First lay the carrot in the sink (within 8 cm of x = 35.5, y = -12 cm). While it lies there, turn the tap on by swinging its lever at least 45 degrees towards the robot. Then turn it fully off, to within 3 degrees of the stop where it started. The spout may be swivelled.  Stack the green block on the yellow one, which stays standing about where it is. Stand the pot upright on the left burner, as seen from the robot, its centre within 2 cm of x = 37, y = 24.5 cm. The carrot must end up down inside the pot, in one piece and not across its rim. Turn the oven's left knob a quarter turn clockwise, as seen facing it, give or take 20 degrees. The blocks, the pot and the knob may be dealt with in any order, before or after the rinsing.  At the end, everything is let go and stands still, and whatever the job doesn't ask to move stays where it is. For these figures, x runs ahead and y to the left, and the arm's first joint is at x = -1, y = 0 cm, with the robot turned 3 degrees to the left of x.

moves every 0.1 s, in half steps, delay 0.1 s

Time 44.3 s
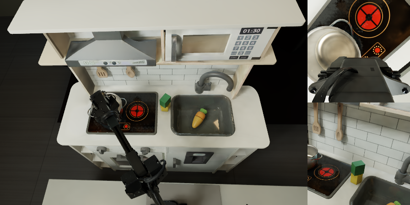C561 R455668332506599516432492573044

R570492492497500497500
R575504492497496499500
R577506493500496500500
R578504495500498500500
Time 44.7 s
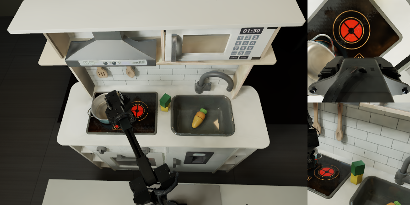C561 R468667329508599514429496571050

R579506492498496501500
R579506492500496500500
R552502495
R550502496498500501500
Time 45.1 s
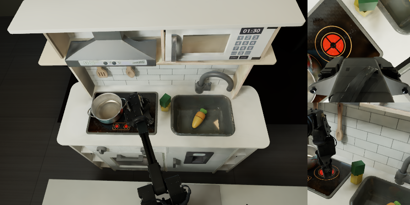C561 R482668328507599514427496568050

R565508494497494499500
R578510495499498498500
R581510496499498498500
R579512497497496499500
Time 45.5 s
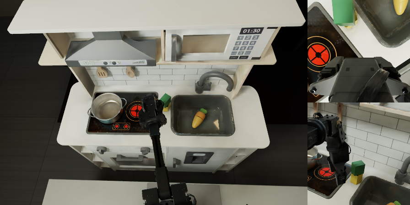C561 R494670327508599513423497564050

R579512497498498501500
R580514503500498500500
R578516510499498498500
R575520513497496499500
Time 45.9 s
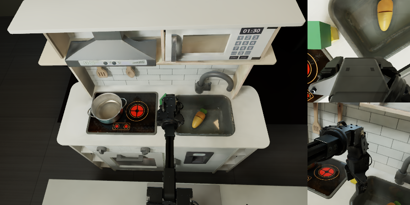C561 R509672327508599514420498560050

R550516509
R547524513496500500500
R555528522498494501500
R568534527497496499500
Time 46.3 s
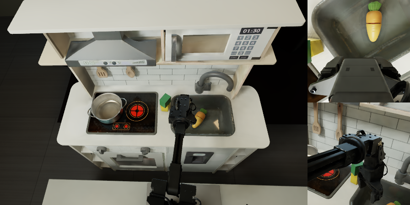C561 R519676329508599513418499557050

R562536528496498500500
R550532526496498500500
R541528524
R535524520498498501500
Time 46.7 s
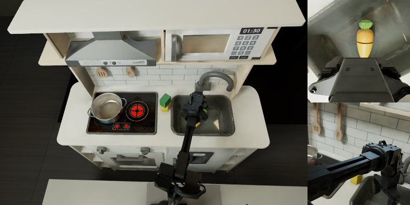C561 R529681334508599511416500555050

R528520514
R519514509
R514512507
R511516506500498500500
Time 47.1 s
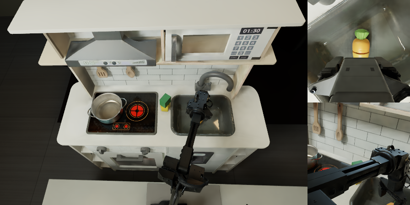C561 R533684337508599511416500554050

R511518506
R513518505
R511518506
R511518504
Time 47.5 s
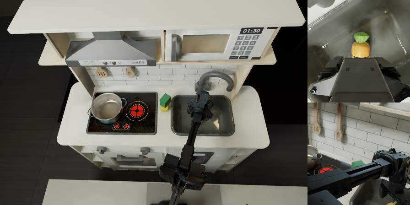C561 R534686338508599512416500554050

R508512503
R507506501
R505506502
R505506502
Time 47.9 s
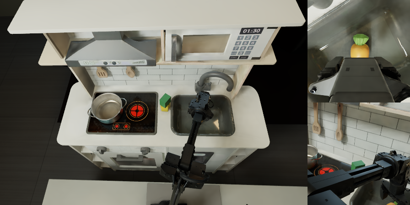C561 R535687338508599512416500554050

R504506500
R505502502
hold
hold
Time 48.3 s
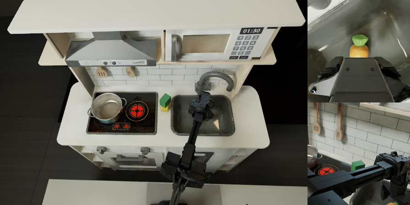C561 R535688338507599511416500554050

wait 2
R502522495497500499500
R502544490495500498500
R503550492
R503550492
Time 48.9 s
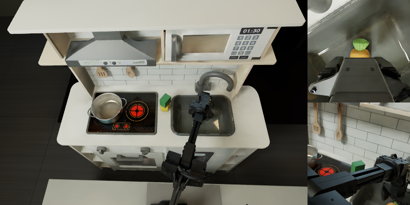C561 R536691340508599514415500553050

R503534497
R502522495
R502510495497500499460
R501506493497500499460
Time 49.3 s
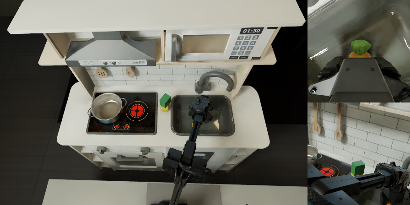C561 R536697340508599513415500553044

R502504495497500499464
R501504493497500499464
R502504495497500499464
R498478496
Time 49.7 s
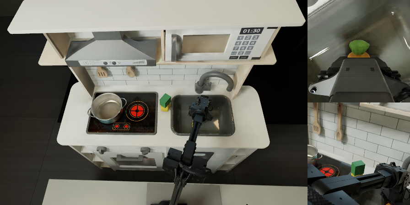C561 R536697340508599513415500553037

R496450500501498497490
R493428499
R489412500504498500490
R492412501
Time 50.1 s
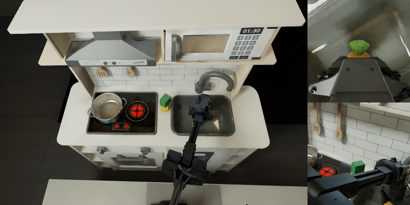C561 R536691338507599510416501554037

R493420499
R493452499
R494476501
R493490499
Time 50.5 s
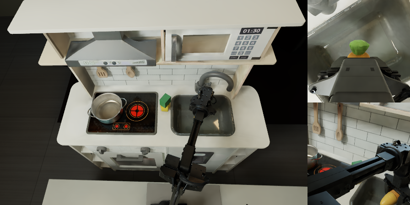C561 R536680338508599511416501554037

R494490501
R494490501
R493490499
R494494501
R494496501
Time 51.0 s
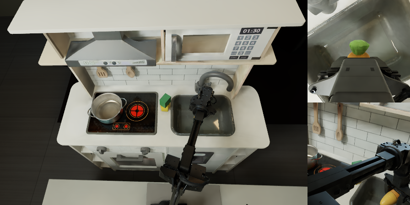C561 R536679338508599511415501553037

R496496502
hold
hold
hold
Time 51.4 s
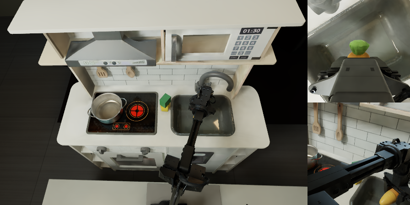C561 R535679338508599512415500553037

hold
R478488485496492502490
R457474475496482502490
R432456468498470501490
R413444465500462500490
R416452473500466500490
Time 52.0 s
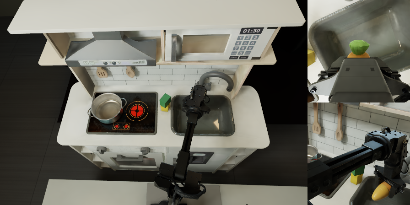C561 R528672335506599512409501542037

R426464480500472500490
R433472481500474500490
R458484488500484500490
R456486493500484500490
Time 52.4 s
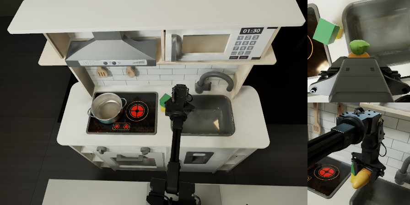C561 R512663330503599514402500520037

R443484494500478500490
R430478493502474499490
R452484495502482499490
R452496499500484500490
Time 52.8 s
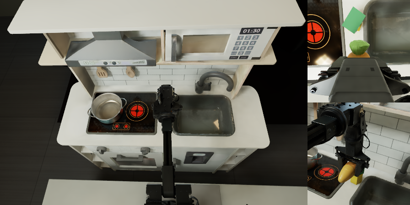C561 R501660328501599513400501506037

R438498503500480500490
R425502502497476499490
R444504502497484499490
R446510506497484499490
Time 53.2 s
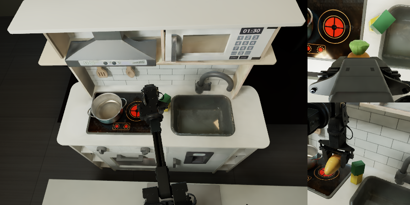C561 R489658328499599515400501492037

R439512509497480499490
R425512508497476499490
R444510507496482500490
R446514510497482499490
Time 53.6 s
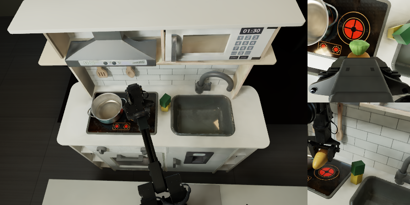C561 R478659329497599514402500478037

R437516516497478499490
R426518516497474499490
R446518512497482499490
R451524517497482497490
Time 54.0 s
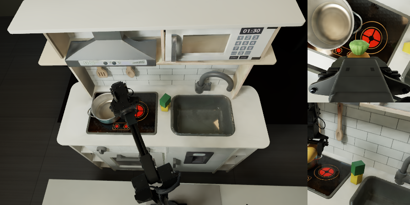C561 R466659332495599514407500464037

R444522526497478497490
R433528531497476497490
R450530521495484498490
R457538523496486500490
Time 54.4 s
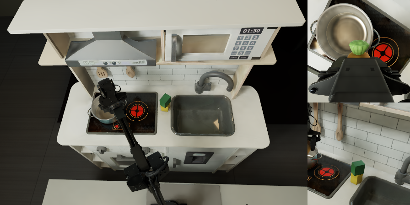C561 R455662336494599513413501451037

R452542529497482499490
R448546531497480497490
R466538517495488498490
R484544509495496498490
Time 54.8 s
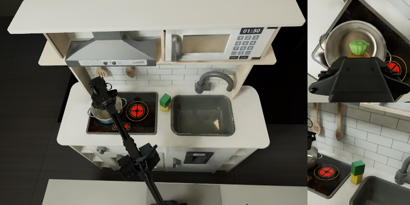C561 R446667342492599512419501441037

R492544508497498499490
R491542508500496500490
R492542508
R492538506
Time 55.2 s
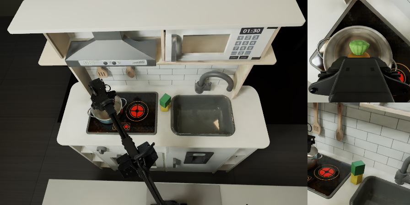C561 R445671343491599512421500439037

R494528502
R495526504
R497526503
R498526501
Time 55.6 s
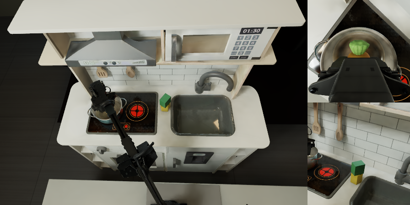C561 R444675343491599512421500439037

R496528502500498500490
R499526503
R498518501
R498512501
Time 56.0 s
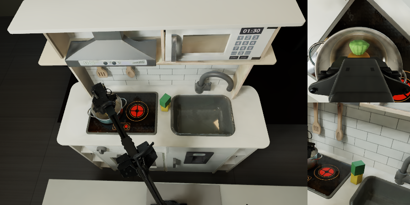C561 R444678344491599512421500438037

R498510501
R497510503
R500508504
R499506503
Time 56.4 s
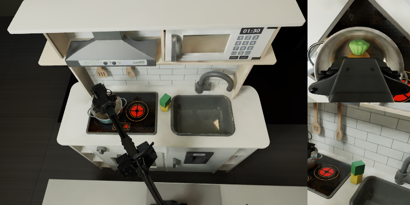C561 R444679344491599511422500438037

hold
R500504500
hold
R502504499
hold
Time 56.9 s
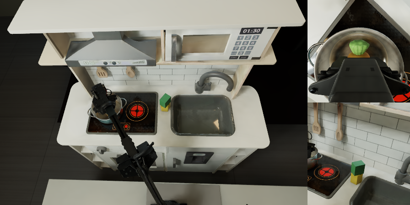C561 R443679344491599512422500438037

hold
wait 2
R498500501500500500515
R498500501500500500515
R500500500500500500513
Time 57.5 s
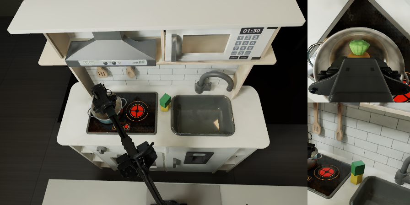C561 R444679344491599512422500438043

hold
hold
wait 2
R503474501500502500500
R504444500
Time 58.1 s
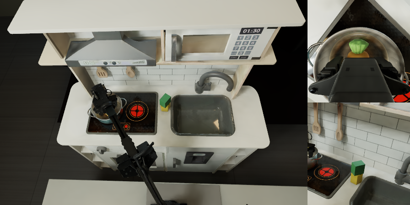C561 R444679344492599511422500438050

R505426487503494492480
R507416475508486483480
R502446464510478478490
R498478460511474476500
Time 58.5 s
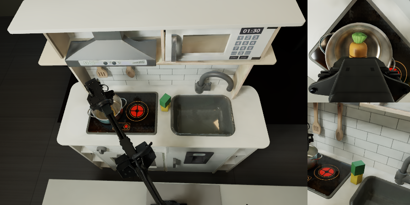C561 R444668341498599513426507433031

R501484456510472474500
R499488457511472476500
R495488459512472477500
R498486460512470477500
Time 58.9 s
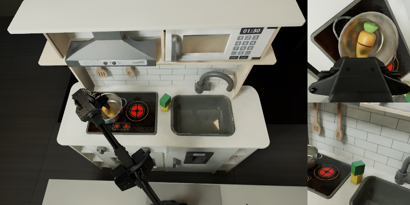C561 R444666333513597520443524422031

R496488460511470476500
R495490459511472476500
R493490459511472476500
R495490459511470476500
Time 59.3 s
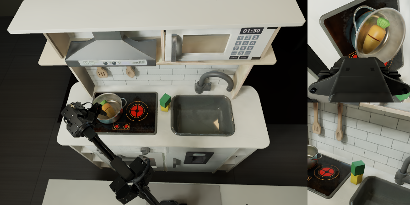C561 R443665325526592530465538414031

R496490460512472477500
R493488459512472477500
R492490460511470476500
R492490460511470476500
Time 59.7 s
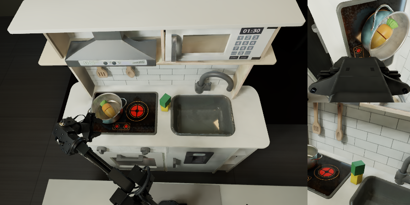C561 R442665317535584542490548413031

R493494464511470476500
R494498466511470476500
R494502470512472477500
R494506470512472477500
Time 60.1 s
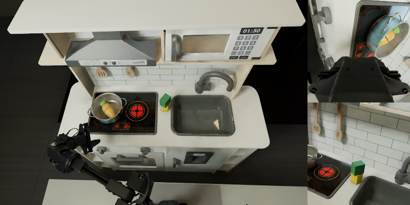C561 R441666311540573555517553417031

R496510476511472476500
R495512478509470475500
R495514478509470476500
R494518481511470476500
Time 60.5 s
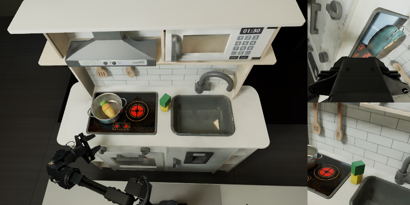C561 R440669306540562568542553427031

R495522483510472474500
R496528485510472472500
R496530486510472472500
R494532487508472473500
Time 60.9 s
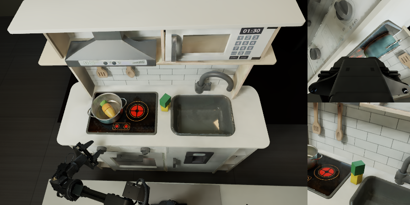C561 R439673303535550579564549441031

R495534489509472475500
R496534491511472476500
R496536491511472476500
R494538492509472475500
